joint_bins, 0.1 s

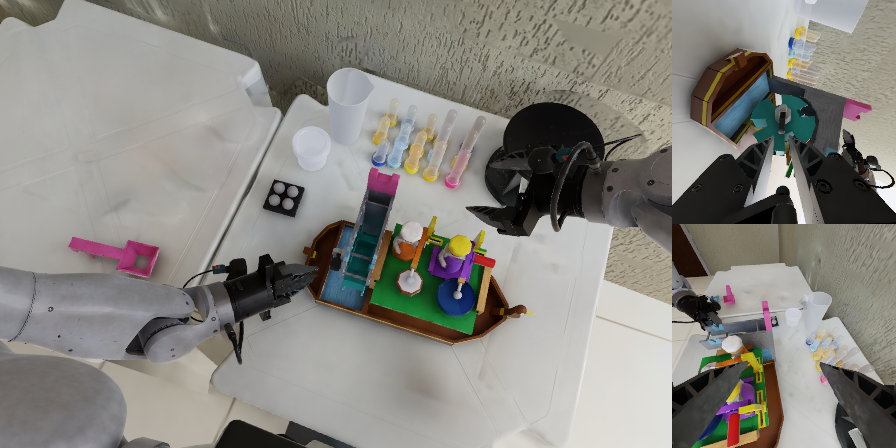R joints 24 -50 -58 -86 85 -8 38, 476 -88 285, 17 73 -66, 98 -21 1, 82. L joints 57 -20 13 -104 -157 -1 -37, 304 126 126, 66 -68 -32, 44 1 90, 17. Camera 100 12 897, 37 13 -92, 34 -94 0

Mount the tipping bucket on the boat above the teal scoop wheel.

133 133 124 126 126 132 127 254 127 139 129 118 126 127 136 54
